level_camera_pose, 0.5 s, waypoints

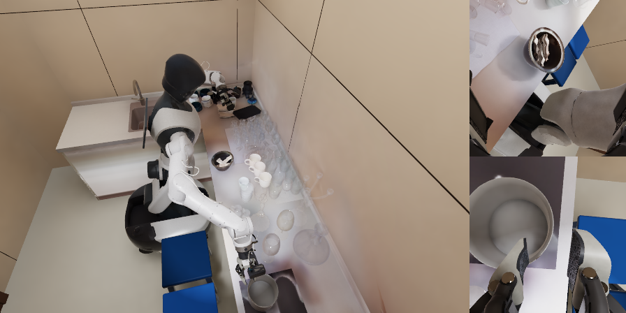R 64 1147 308, 17 71 -69, -95 -6 -30, 39. L -46 1032 1420, 32 50 -81, -39 -71 -59, 120. Camera 1348, 0 74 68, 100 0 0
R516787327517571431405494470039 L488758605532550419461429441120

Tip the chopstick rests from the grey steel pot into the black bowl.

R516787327517571431405494470040
